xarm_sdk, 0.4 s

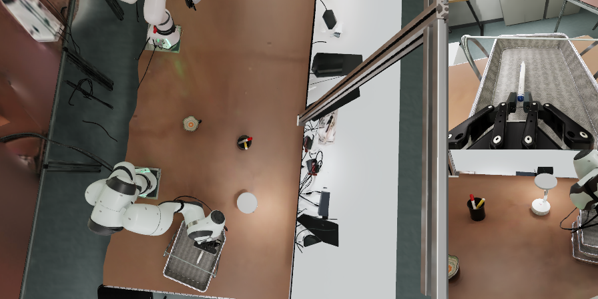R 435 -293 173, -18 -64 -74, -97 26 0, 13. Camera 498 129 1531, -1 10 -100, 99 11 0
arm.set_servo_cartesian([435.4, -292.6, 173.1, 179.6, -41.9, -104.7])
arm.set_gripper_position(169)

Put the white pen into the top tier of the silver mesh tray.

arm.set_servo_cartesian([436.0, -293.8, 163.3, 179.8, -42.1, -104.8])
arm.set_gripper_position(0)
